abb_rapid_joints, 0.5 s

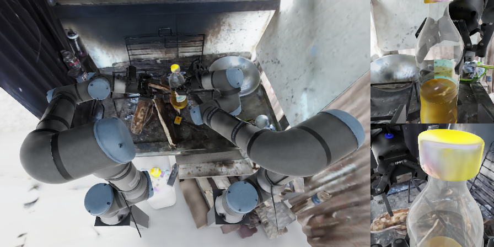R joints -64 -90 -124 -2 123 -27, 506 -17 323, 38 78 -49, 92 -39 8, 70. L joints -70 -90 -115 -98 22 128, 495 58 298, 14 -94 -31, -99 -12 -7, 88. Camera -157 -43 1016, 53 -2 -85, -1 -100 1
T_ROB_R: MoveAbsJ [-63.7,-90.4,-123.5,-1.8,122.6,-26.8], vmax, fine, tool0;
T_ROB_R: g_MoveTo 70.3;
T_ROB_L: MoveAbsJ [-69.6,-89.8,-114.8,-97.6,22.1,127.6], vmax, fine, tool0;
T_ROB_L: g_MoveTo 87.6;

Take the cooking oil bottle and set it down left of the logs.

T_ROB_R: MoveAbsJ [-63.7,-90.4,-123.6,-1.8,122.6,-26.8], vmax, fine, tool0;
T_ROB_R: g_MoveTo 55.3;
T_ROB_L: MoveAbsJ [-80.8,-95.8,-121.7,-55.6,18.5,96.5], vmax, fine, tool0;
